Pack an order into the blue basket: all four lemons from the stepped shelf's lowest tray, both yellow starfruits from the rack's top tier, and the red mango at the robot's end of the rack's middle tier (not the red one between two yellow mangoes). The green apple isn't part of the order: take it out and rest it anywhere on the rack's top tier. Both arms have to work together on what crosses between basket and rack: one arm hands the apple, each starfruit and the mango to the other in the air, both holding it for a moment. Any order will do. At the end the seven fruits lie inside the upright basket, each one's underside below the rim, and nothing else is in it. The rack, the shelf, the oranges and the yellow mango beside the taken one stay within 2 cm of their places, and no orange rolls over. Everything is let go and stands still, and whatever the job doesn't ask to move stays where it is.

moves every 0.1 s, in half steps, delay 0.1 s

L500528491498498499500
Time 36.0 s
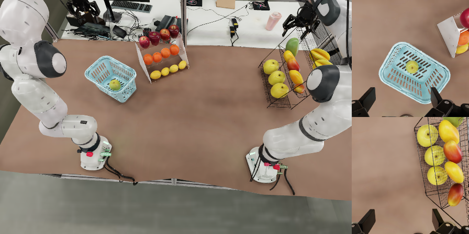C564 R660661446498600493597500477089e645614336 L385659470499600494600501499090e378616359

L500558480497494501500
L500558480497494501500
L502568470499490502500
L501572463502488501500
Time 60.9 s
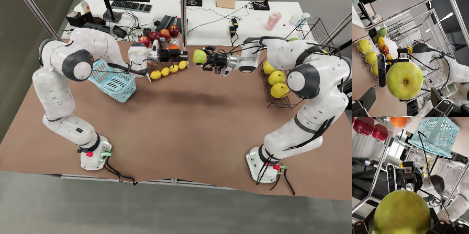C564 R538691444401492509489541409080e633620349 L525691445600496494494411456090e399625370

R567476489498498490490 L469512497495504515500
R569476488496498489490 L475516506495502520500
R571478488494498489490 L481522513496500524500
R583478492493498486490 L484524521496498529500
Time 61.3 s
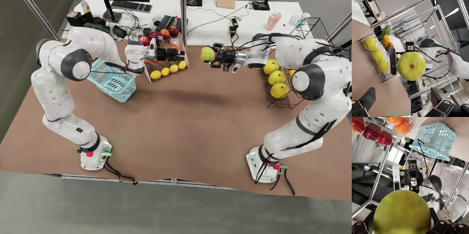C564 R548688447401497510490540409080e636618346 L521693447600502494499410456090e398624370

R566480490496500489490 L490514517496500524500
R570478490496500489490 L494514519496498524500
R573478489495500487490 L496518523497498525500
R583478492494500484490 L497524527498498528500
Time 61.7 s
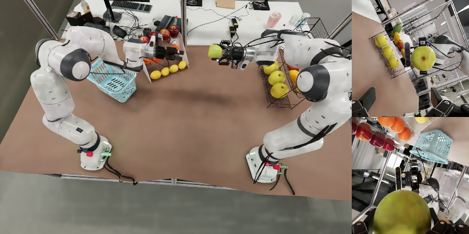C564 R560686449401504511491537408080e639616342 L519697451599514495510410457090e398624370

R564480490495500487490 L500518520498498523500
R567476493495502487490 L503520523498498523500
R569476494494502484490 L504526526500498524500
R580476499493502481490 L504530530501496527500
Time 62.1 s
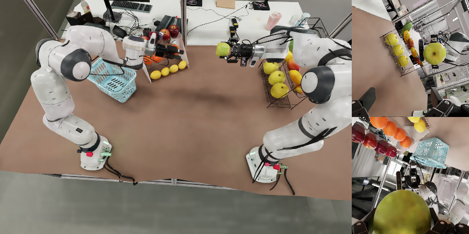C564 R570683450401510513492535407080e641615338 L518699454597523496519412456090e399624369

R563478498496502485490 L506526525499496522500
R566476504496504485490 L507528527501496522500
R568476505495504482490 L508532530502496525500
R579476510494504480490 L508536535503496528500
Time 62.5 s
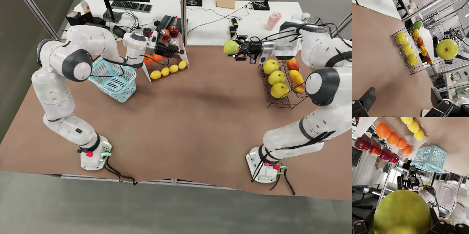C564 R581681451403517515492533406080e642614334 L517702458595532498528415455090e400624369

R562478508495504482490 L509528528502496521500
R566476510495504482490 L511530529502496521500
R570478510494506480490 L510534531503494521500
R580476512493506477490 L508536535504494524500
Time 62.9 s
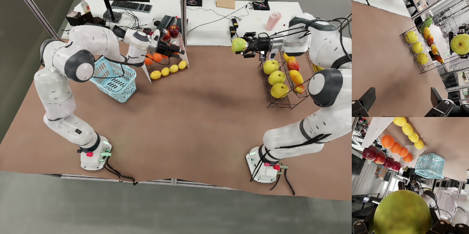C564 R592678453405526517492530405080e644613332 L517706461591541501537420453090e401625370

R563480511496506480490 L509528528504494520500
R567476513496506480490 L509528528504494520500
R570478514495508478490 L508530530505494522500
R580476517494508475490 L507534532506492525500
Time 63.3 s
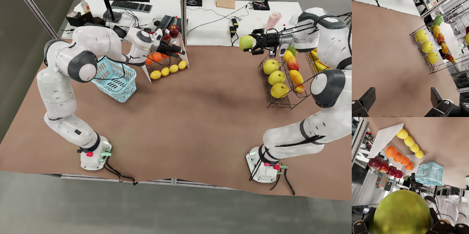C564 R603675455408535519491528404080e645613330 L517709465587549504545425452090e404627371

R562480513496508480490 L510528526504494520500
R566476515497508479490 L510528526504492520500
R572478515493508477490 L508532530506492520500
R584476518493510473490 L507536534509490524500
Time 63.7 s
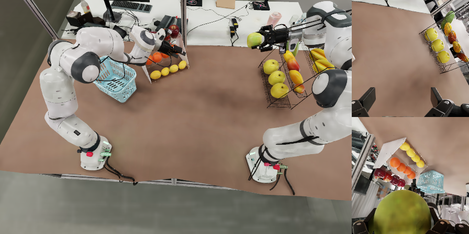C564 R614673456413544521489526404080e646612329 L517713468582557508553431450090e406628371

R565478516495508478490 L507528527507492519500
R567476517495510478490 L508530526507492519500
R571478517494510475490 L507532527509492519500
R584476518493512473490 L505536533510490522500
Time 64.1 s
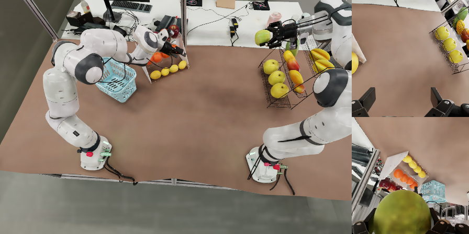C564 R625670458419554524487523404080e646612328 L516718471576564513561439449090e409630372

R567478517497508479490 L507528527508492517500
R571478519495510478490 L508528526508490517500
R574480521494510475490 L505532528510490518500
R586480524493512473490 L504536530512488521500
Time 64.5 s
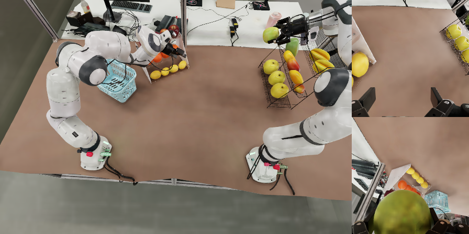C564 R636667460427563527484522404080e647612328 L516722474569570518567447449090e412631372

R566482524495508478490 L506528525509492515500
R572484526495508478490 L506530525510490516500
R578486527492510474490 L505532528512490517500
R590484530491512472490 L503538532513488519500
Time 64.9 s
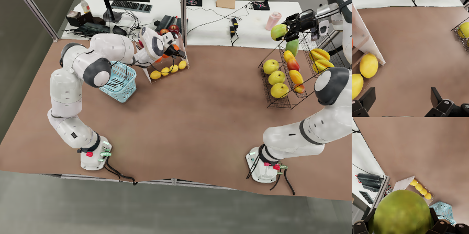C564 R648664462438573529480521404080e648613329 L515727477562575525574456448090e416634372

R568486524492508479490 L506530525511490514500
R570484525492508479490 L506532525511490514500
R577486524491510476490 L503534528512488517500
R590484524489512471490 L501538531514486517500
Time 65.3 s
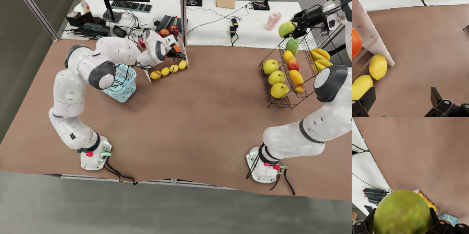C564 R658663464448580530476520405080e649613332 L514732479556577530578464449090e419636371

R597482524489514471490 L501542531516486518500
R598482525487514470490 L501544531518486519500
R594482525487514470490 L501544531519486517500
R595486528487514470490 L501546531519484517500
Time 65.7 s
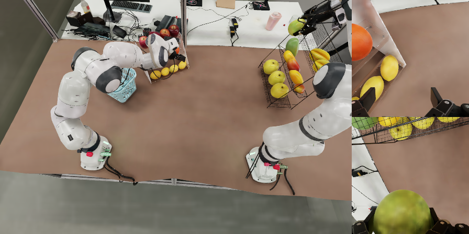C564 R672661466463588530470520407080e650615336 L512738482546580538584475451090e425640370

R597488529487514470490 L500548533519484515500
R593490527486514472490 L500546533519484515500
R593492527486514472490 L501546536518486513500
R591494526488514473490 L503546537518486513500
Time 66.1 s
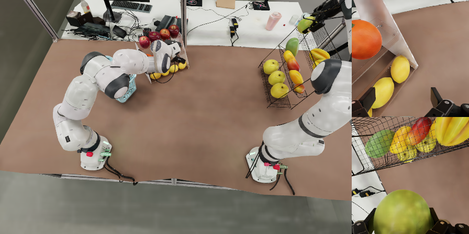C564 R686660469478593528464519409080e652617342 L510745486536580547589486456090e432645368

R584496527489514475490 L506542536516488509500
R569496523490510478490 L507534532515490507500
R557496519490508482490 L514528528512494503500
R547496517491506485490 L517522525508496501500
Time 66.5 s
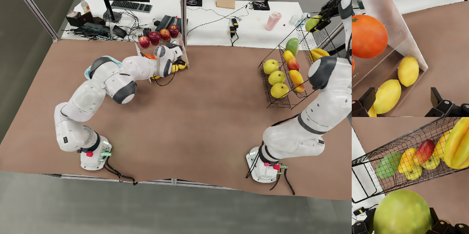C564 R698660471491596525459520411080e654620348 L509751489530579554591493460090e438652367

R541494516493504486490 L518516524506498501500
R535494514494504489490 L517512521
R528494511495502491490 L515510520
R524494509495502491490 L514510517
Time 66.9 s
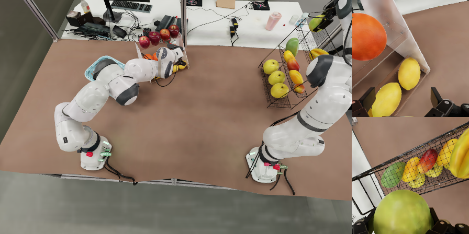C564 R704660473498597523456520412080e655622352 L511754491529578555591495460090e439656368

R523494508495502491490 L512512517
R523496508495502491490 L512512517
R520496509495500491490 L512512517
R515496507496498494490 L512510512
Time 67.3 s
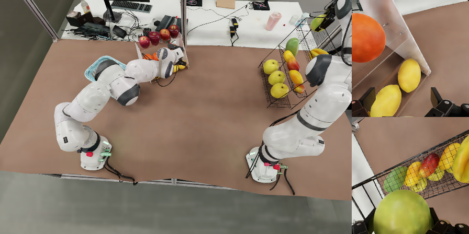C564 R707661474501597522454520413080e656623353 L511755493529578556591495460090e440658368

R508494506496498494490 L511508509
R505494504495498496490 L510504507
R503492503 L508504506
R503492503 L508502506
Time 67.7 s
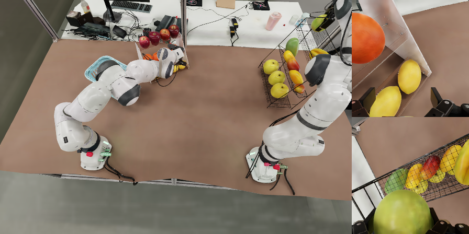C564 R708661474502598522454520414080e656624354 L511756493529578556591495460090e440659369

R503494503 L508504506
R503494503 L508504506
R504494502 L508504506
R504494502 L507504503
R504494502 L507504503
